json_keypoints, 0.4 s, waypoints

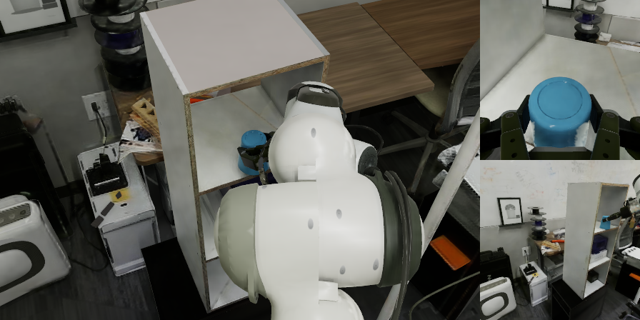R 623 -146 63, 79 36 -50, 41 -91 0, 63. Camera -146 148 942, 62 -22 -75, -33 -94 0
{"arm": {"points": [528.2, -188.6, 123.8, 605.6, -107.9, 63.4, 639.8, -184.0, 63.2]}}

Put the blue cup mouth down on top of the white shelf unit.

{"arm": {"points": [439.9, -198.6, 187.4, 528.6, -140.9, 126.8, 544.3, -181.1, 126.8]}}
